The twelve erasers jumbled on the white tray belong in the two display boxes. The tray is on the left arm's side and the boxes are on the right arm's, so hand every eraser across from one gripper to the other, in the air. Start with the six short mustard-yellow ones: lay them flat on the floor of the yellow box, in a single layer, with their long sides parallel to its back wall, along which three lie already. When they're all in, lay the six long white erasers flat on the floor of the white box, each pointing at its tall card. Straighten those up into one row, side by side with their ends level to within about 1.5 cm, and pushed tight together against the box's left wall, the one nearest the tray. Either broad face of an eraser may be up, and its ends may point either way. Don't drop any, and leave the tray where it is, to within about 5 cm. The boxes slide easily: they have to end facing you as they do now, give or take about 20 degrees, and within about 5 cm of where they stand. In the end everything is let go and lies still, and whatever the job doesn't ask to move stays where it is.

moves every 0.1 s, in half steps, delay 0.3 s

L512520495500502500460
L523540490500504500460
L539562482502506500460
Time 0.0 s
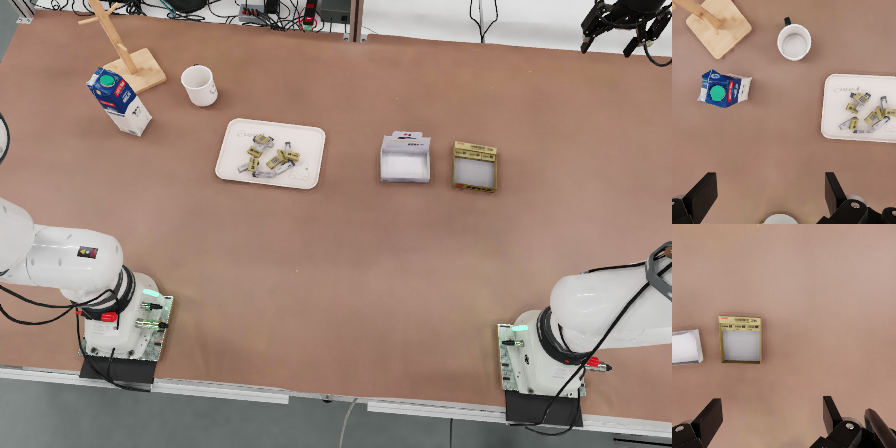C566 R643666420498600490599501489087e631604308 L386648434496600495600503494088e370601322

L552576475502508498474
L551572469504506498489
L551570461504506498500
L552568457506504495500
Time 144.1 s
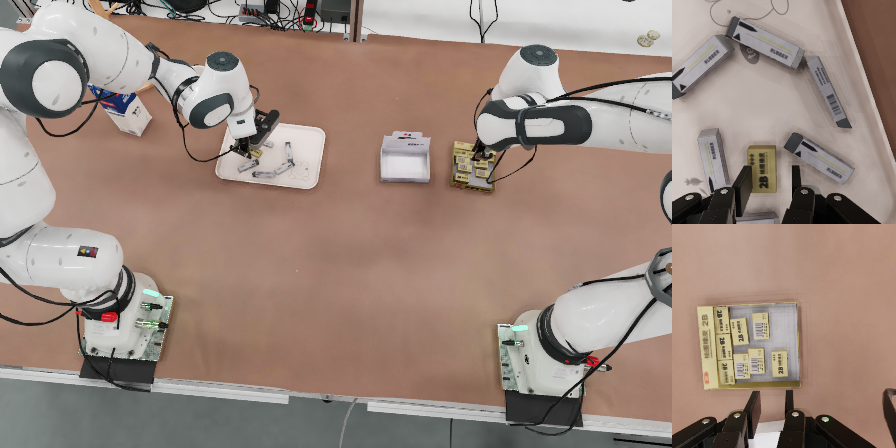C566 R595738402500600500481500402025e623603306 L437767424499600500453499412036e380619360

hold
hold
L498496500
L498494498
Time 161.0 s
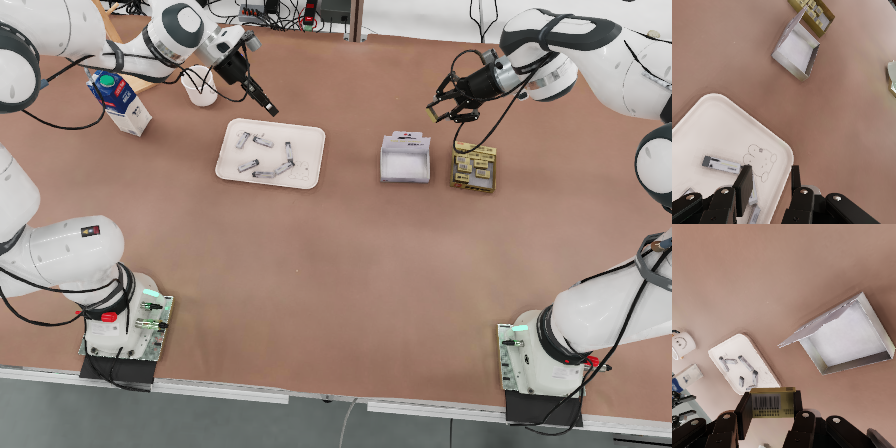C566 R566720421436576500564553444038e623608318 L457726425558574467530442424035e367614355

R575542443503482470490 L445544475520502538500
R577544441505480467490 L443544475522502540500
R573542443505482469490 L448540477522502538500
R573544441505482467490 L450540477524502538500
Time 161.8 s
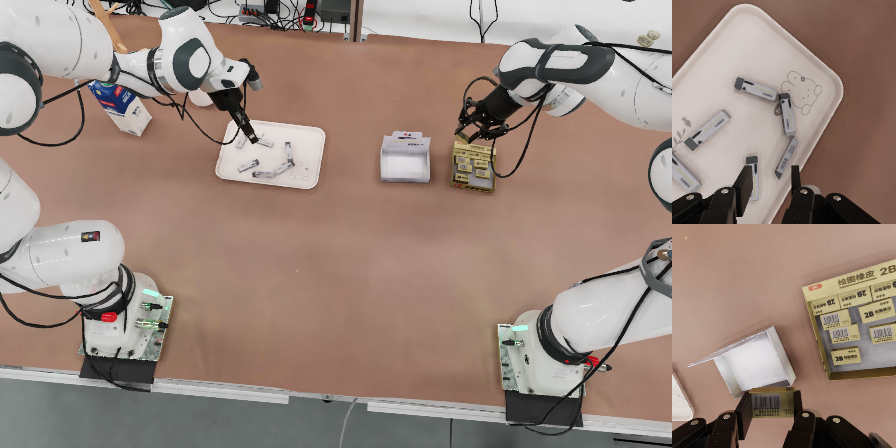C566 R588733412465594497586531460038e624605313 L440742416527594480544469416035e373608344

R569548445505482469490 L458530482525502530500
R563552446505482471490 L466524485522502526500
R554550449504484474490 L475516490520502522500
R548546453502484476490 L482510496518502516500
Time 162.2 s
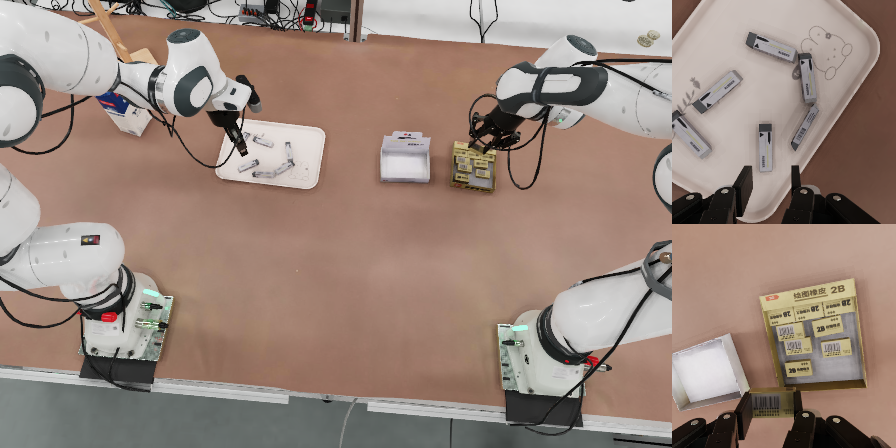C566 R599740408481598498593518469038e624605312 L432749411511599489548485414035e375607340

R540540458500486480490 L488504499515502515500
R527538467501490484490 L496498504513502509500
R518536472499492488490 L505492508511502505500
R510536477499494492490 L509488511510502503500
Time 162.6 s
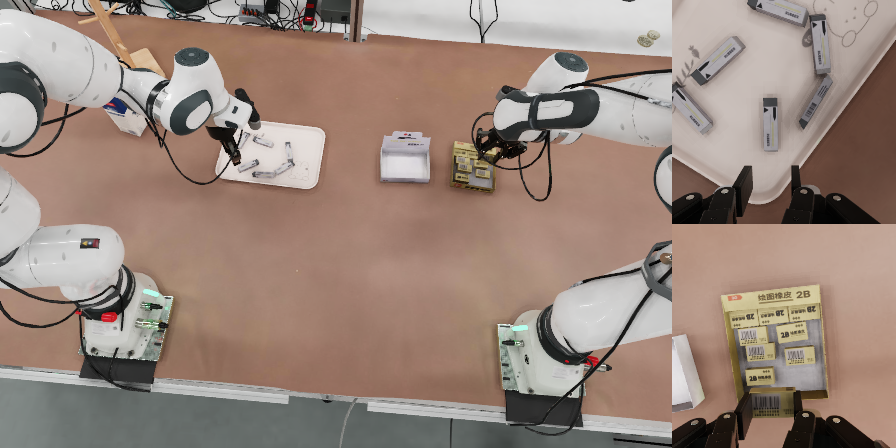C566 R607746404493600500597506475038e625605311 L427753408502600495548494413035e376606338

R504536480497494492490 L509488513508502503500
R502538482497494492490 L511488513508502503500
R503540484495494492490 L511488513508502503500
R503542484495494494490 L513490511506502501500
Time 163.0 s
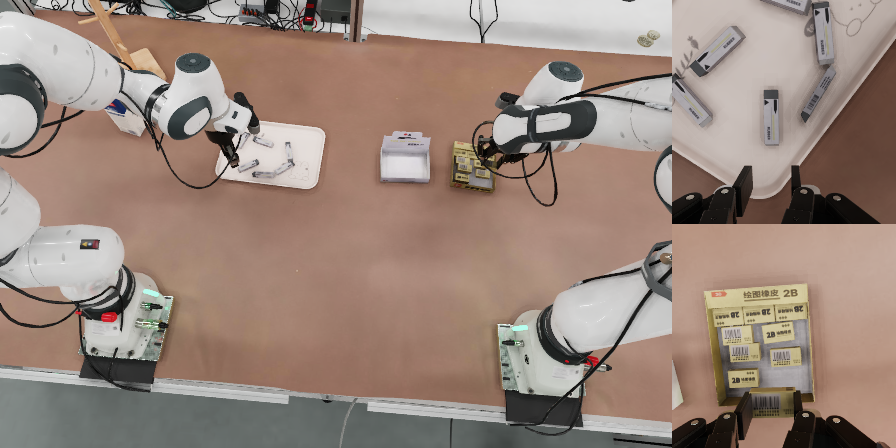C566 R609748403497600502597503477038e624605312 L426754407501600496549496413035e377606338

R503538484495494494490 L509492507
R503532486496496496490 L505494506
R503526484496496496490 L501498506
R503522484496496496490 L500502504
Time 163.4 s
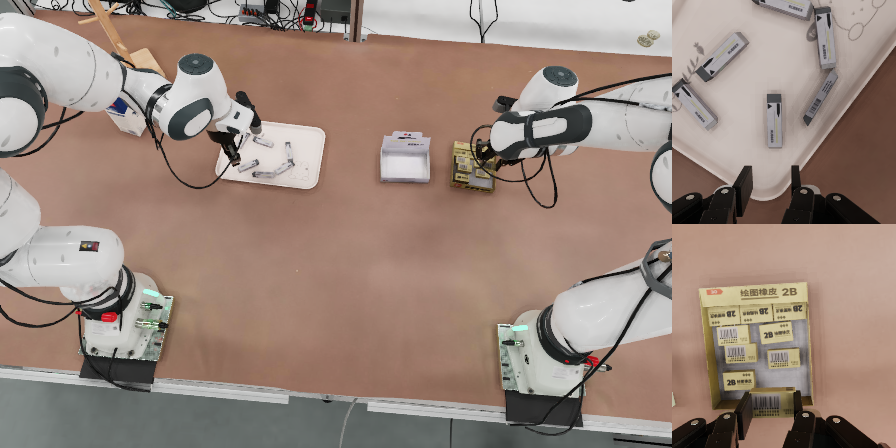C566 R609751402499600502598501478038e624605313 L427753408499600499548500412035e377606337

R503520484496496496490
R503520484496496496490
R503518486
R501512492
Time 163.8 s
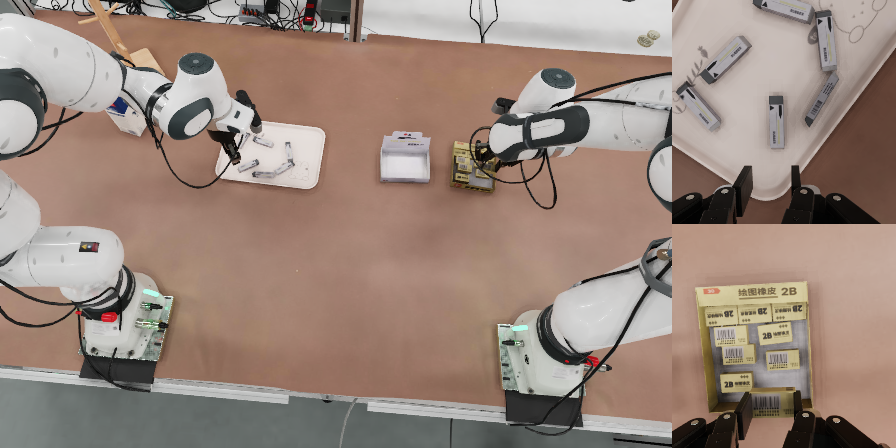C566 R609752402500600502598501479038e624606314 L427752409499600500548500412035e377605336

R502506496
hold
hold
hold
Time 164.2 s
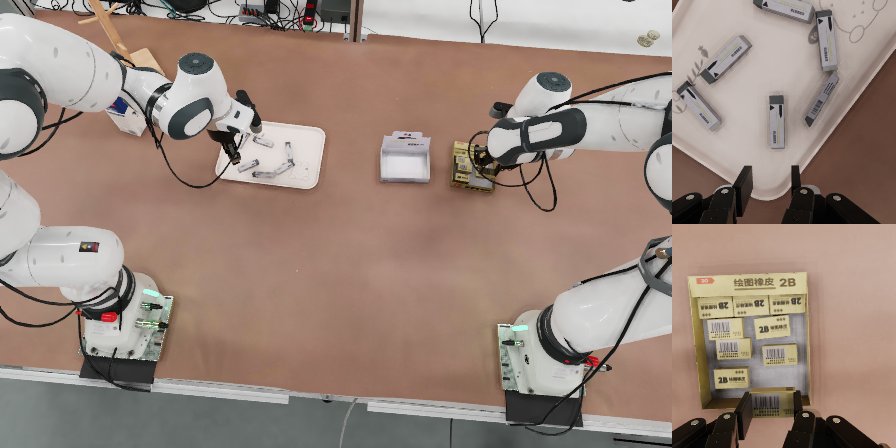C566 R609754400501600500598499480038e623606315 L427752409499600500548500412035e377605336

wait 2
R500512500496498500490 L511532507498500502500
R498526498494498501490 L519556510
R498536498492496501490 L527572514496498502500
R498548500492496501490 L527574512494498499500
R497552506494496501490 L521568508494500499500
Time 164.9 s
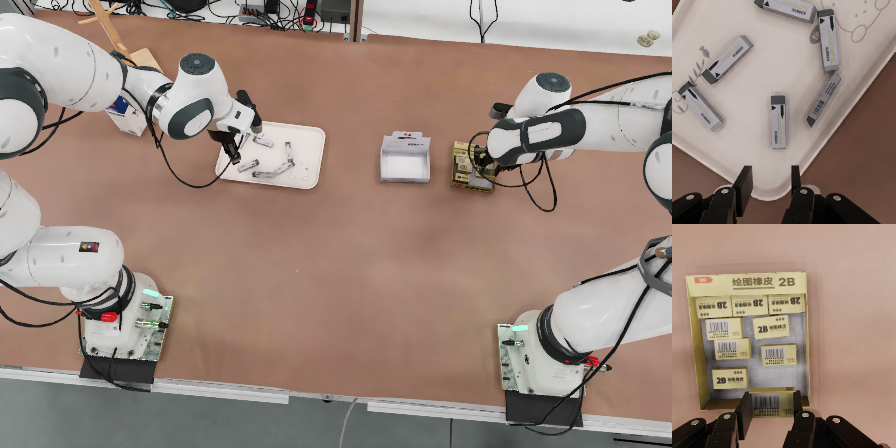C566 R609755400501600500598499480038e623607316 L427753409497600501547502412035e377607339

R495544512 L513548507
R497536514 L507538505
R497528514 L507528505
R497518512 L504520504
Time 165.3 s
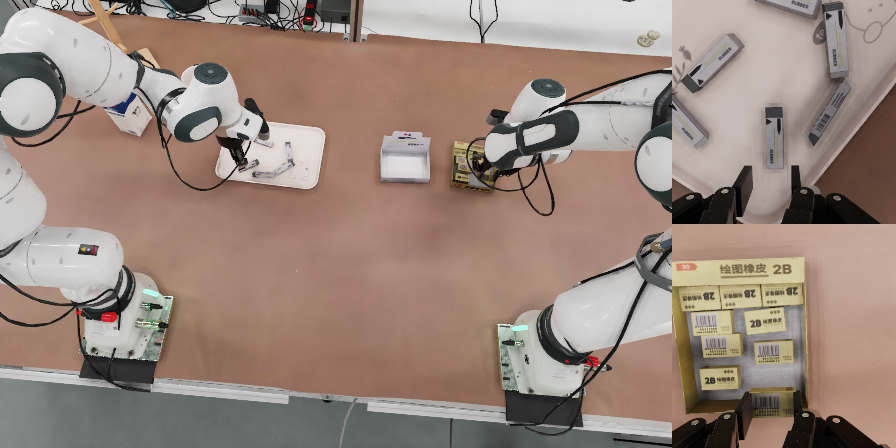C566 R610762398502600497598498480038e623608320 L429763410496600498548500412035e378611348

R497518512 L504516502
R497518514 L504512502
R497520514 L504512500
R497524516 L504512500
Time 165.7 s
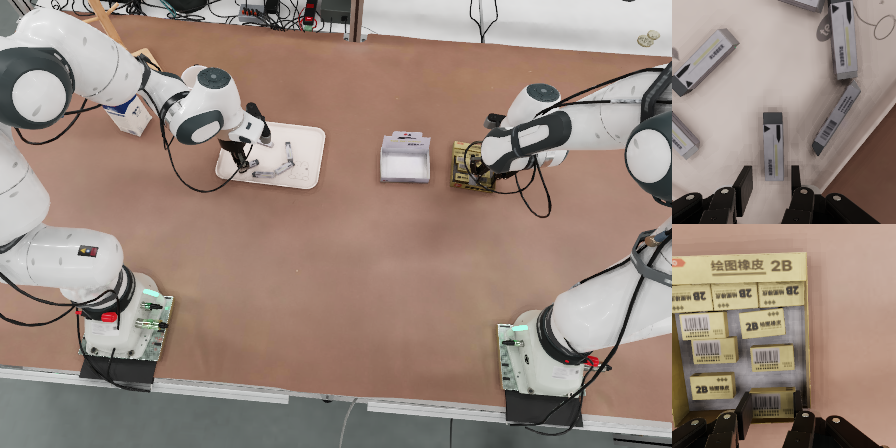C566 R610765399502600497598497480038e622610324 L429767410496600498548500412035e379613352

R497524516 L504514500
R497520514 L504512500
R497514514 L504508500
R499508512 L504506502
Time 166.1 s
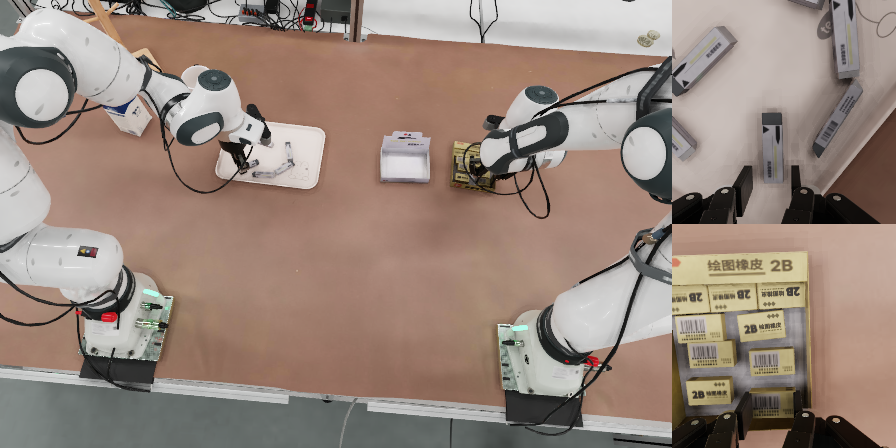C566 R610767399502600497598497480038e622611325 L429768410496600498548500412035e379614353

R499504512 L504504502
R499504510 L504504502
R499504510 L502504500
R499504508
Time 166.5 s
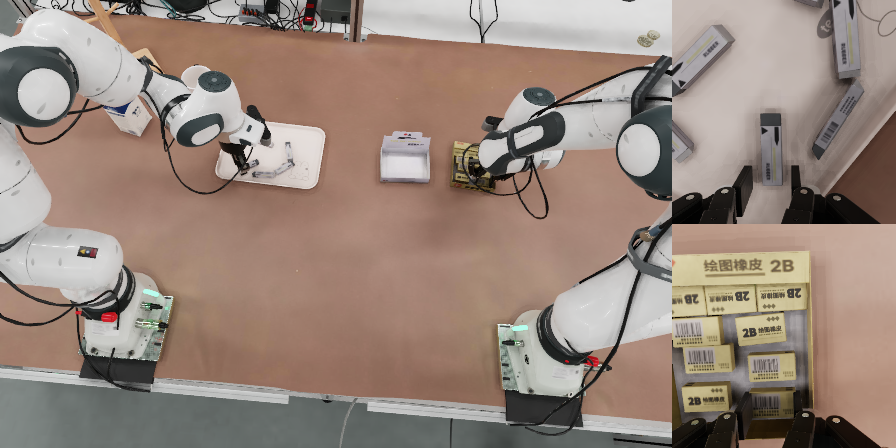C566 R610768399502600497598497480038e621612327 L429768410497600498548500412035e379614353

R499504506
hold
hold
R498500496
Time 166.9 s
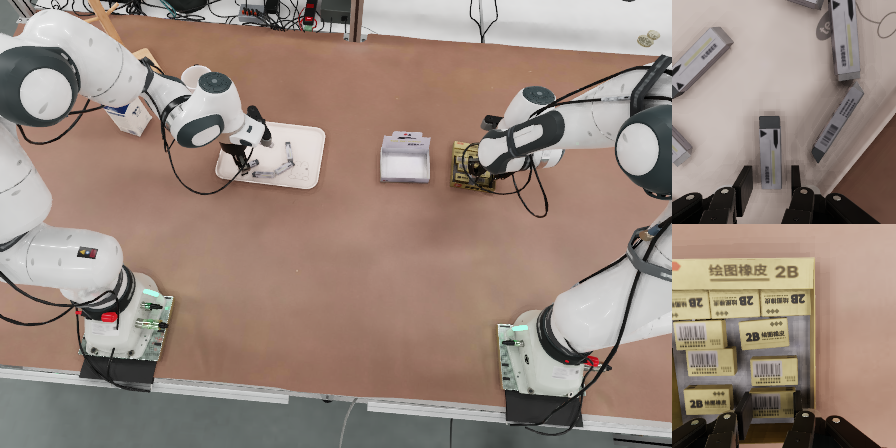C566 R610769401502600497598497482038e621612328 L430769410497600498548500412035e379614354

R496500496
R497500494
R498500496
R498500496
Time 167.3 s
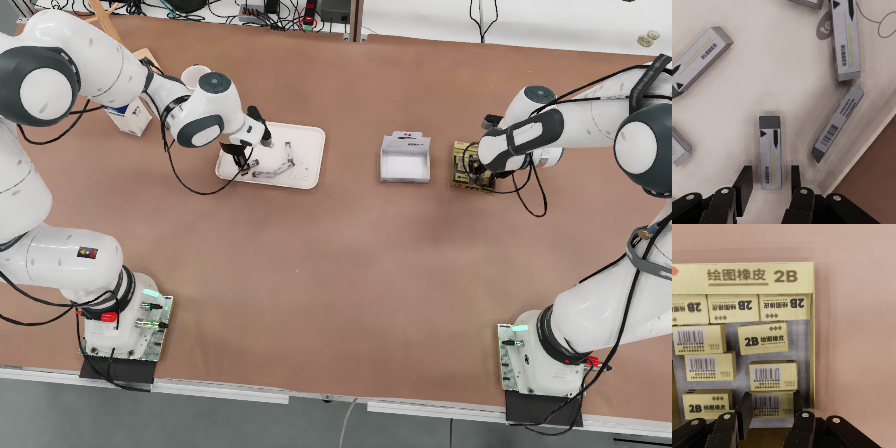C566 R610769401501600497598498482038e621613328 L430769410497600498548500412035e379614354

R498500496
R498500496
hold
hold
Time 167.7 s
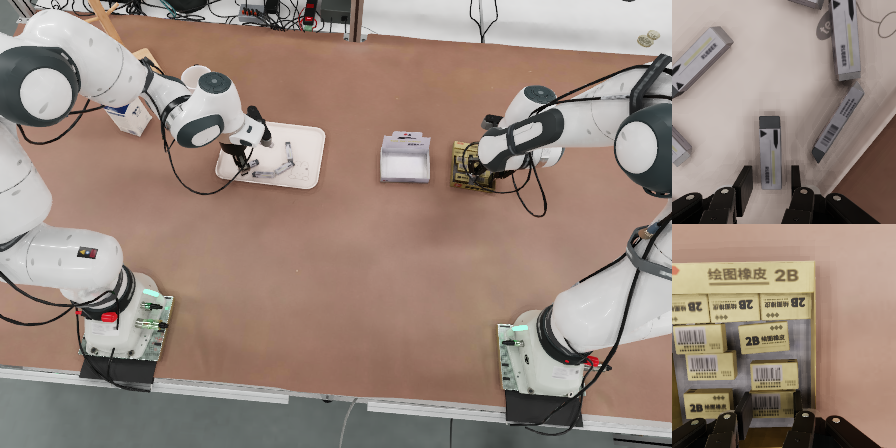C566 R610769401501600496598498482038e621613328 L430769410497600498548500412035e379614354

R500500498500500500514 L500498500500500500464
L500498500500500500464
L500498500500500500466
R500498498500502500496 L500498500500500500481
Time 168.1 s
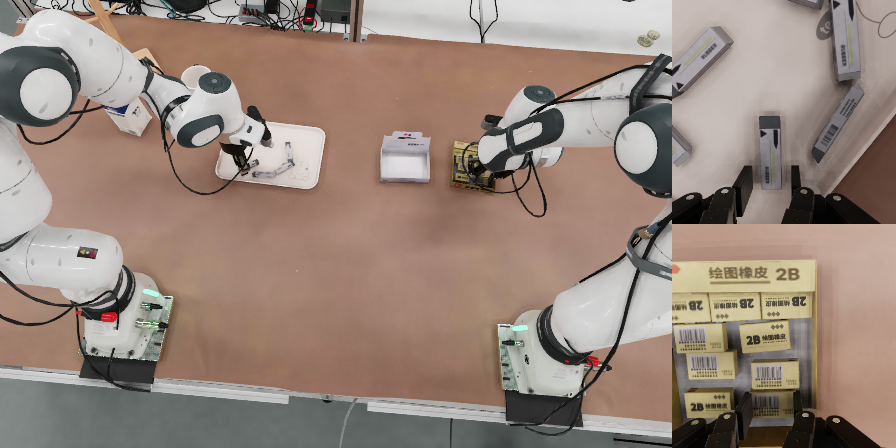C566 R610769401501600496598498482038e621613328 L430769410497600498548500412035e379614354

R502498500500502500490 L500498500500500500484
R502498502502502500491 L500498500500500500484
L500498500500500500484
hold
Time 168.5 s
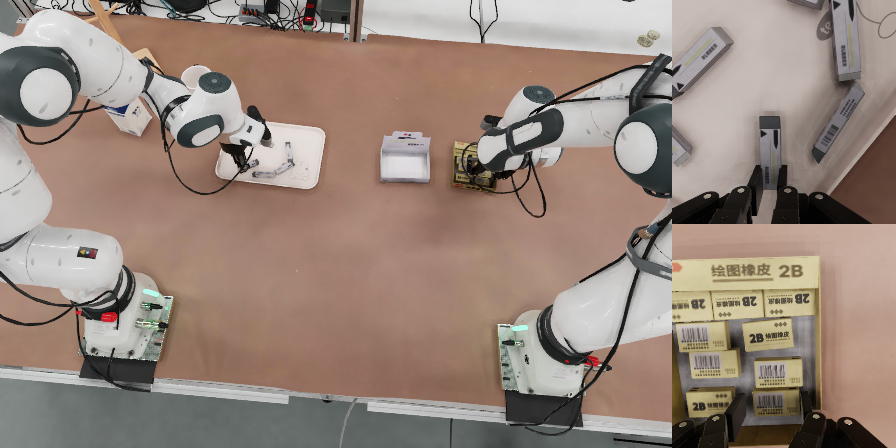C566 R609769401501600496598498482040e621613328 L430769410497600498548500412016e379614354

hold
hold
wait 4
R502490498 L500480498
R502482498 L500460498
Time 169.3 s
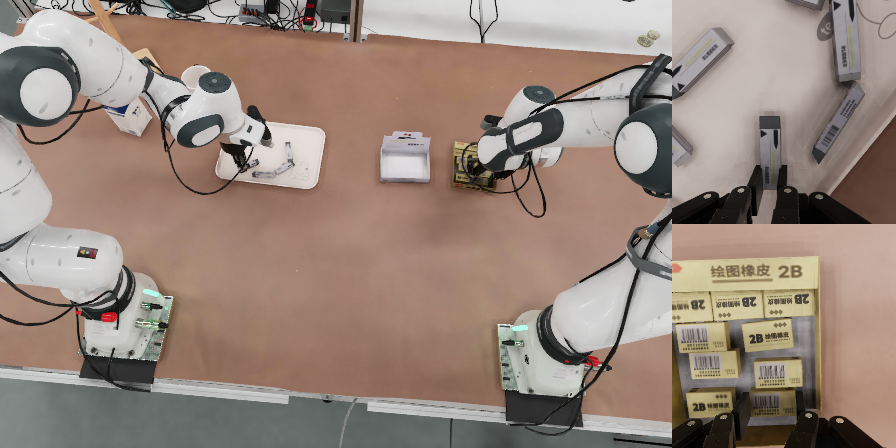C566 R609769401501600496598498482042e621613328 L430769410497600498548500412016e379614354

R502460496 L502432498491496493490
R500440496 L498408496483492486490
R499408494498498502500 L500388498474492476490
R499384488497498506500 L502380502469490473490
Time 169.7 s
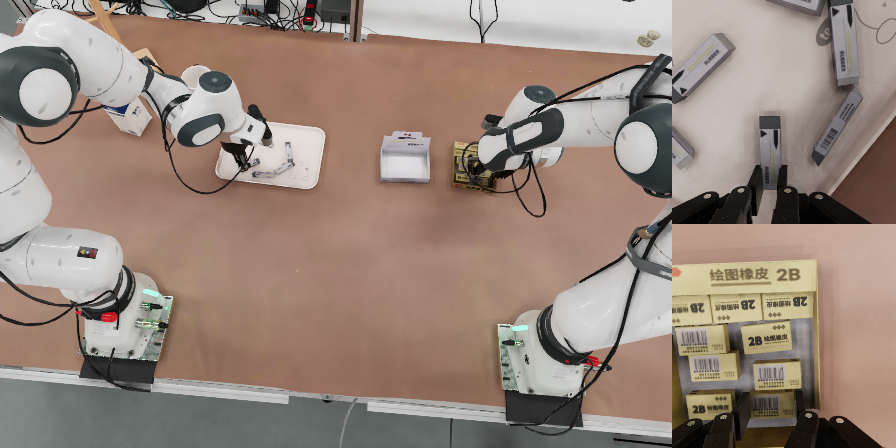C566 R610768402501600497598499481042e622612327 L431767411499600498549499413016e378613352

R491360491496498522492 L518382504465490469490
R483348494497496536492 L539386506465490465490
R468348501500494548493 L561396510464490461490
R453352508503492552500 L576404515464488459490
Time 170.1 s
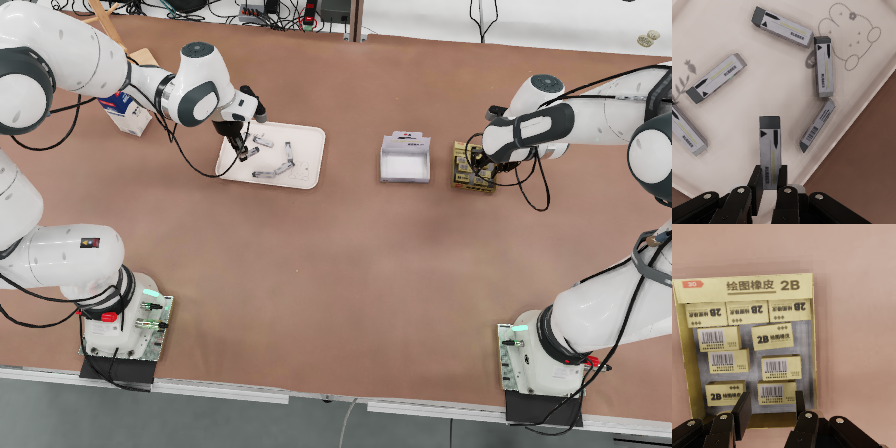C566 R609757402497600497598502479042e623608319 L433751412511598484553480418016e374609346

R437376516504492548500 L578418517466490459490
R430400521504492544500 L580434519468490461490
R430420523503492538500 L580450519470492461490
R424436525505492536500 L582458521472490460490
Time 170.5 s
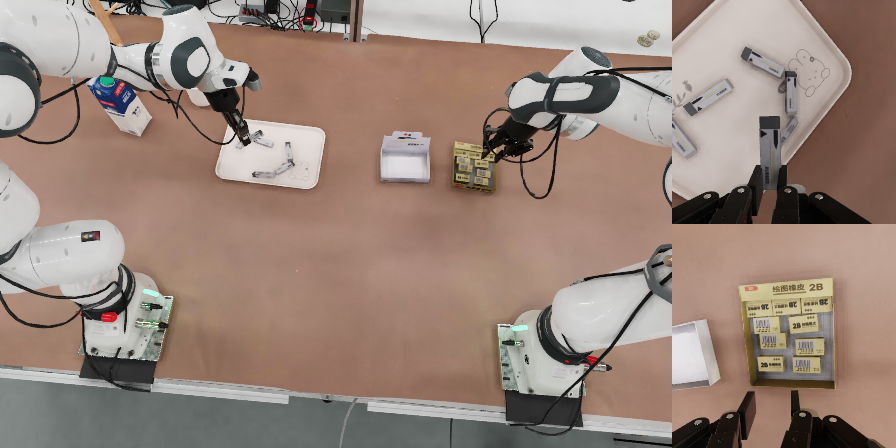C566 R603736404472596498594527479035e626604307 L440736414528591470555459427016e372609345

R420442529507494537500 L584458522472490458490
R418448530509494535500 L583458525474490460490
R413452532509494535500 L583454525474490460490
R405458535511492537500 L583452527476490458490
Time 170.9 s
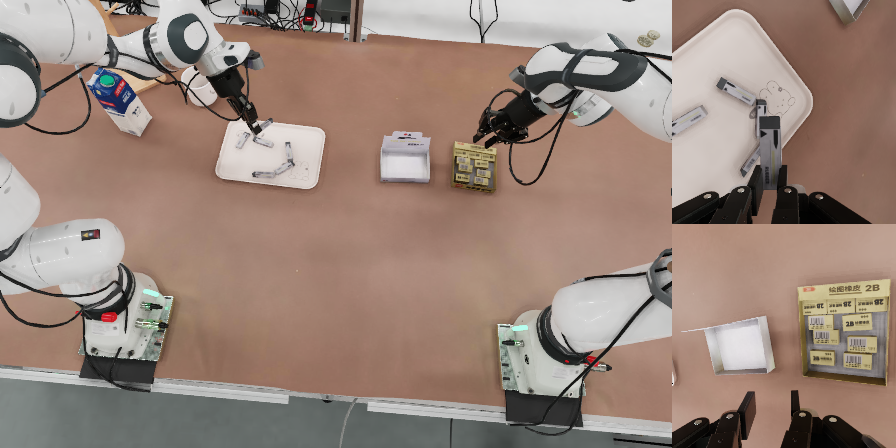C566 R593726408454589502587545481035e627603304 L449730416542583462553444436016e370611350

R405464537511492535500 L581450527476490458490
R403468541513492535500 L581450527478488458490
R402470543513494535500 L581448529478488456490
R404472545513494535500 L579448527480488458490
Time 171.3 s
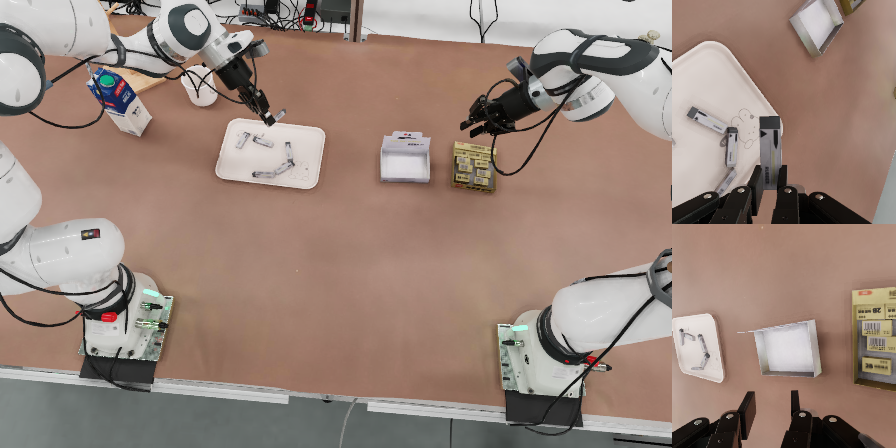C566 R581719412439579507577561483035e626603305 L459724420555572457548431446016e368616357

R402472545515494535500 L579446529480488456490
R402470545517496535500 L579446529482486455490
R404470545517496533500 L575446529484486455490
R402468545519496532500 L575446531486486455490
